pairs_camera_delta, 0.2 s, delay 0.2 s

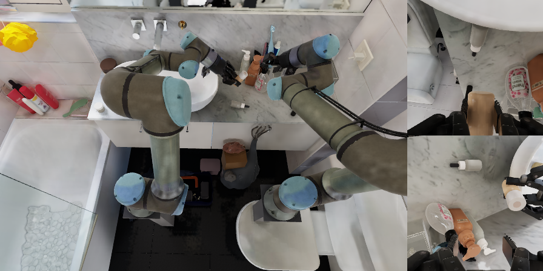R 294 -309 986, -34 -9 94, -89 -31 -35, 62. L 166 -266 1065, 76 41 51, 9 -84 54, 33. Camera 988, 0 -45 -89

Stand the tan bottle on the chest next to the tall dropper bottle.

R: position x=-40 y=+18 z=-9 rotation rx=-2.7 ry=-3.6 rz=+1.5 grip=-1 | L: position x=+41 y=-9 z=+11 rotation rx=+0.1 ry=-0.1 rz=+0.6 grip=-33
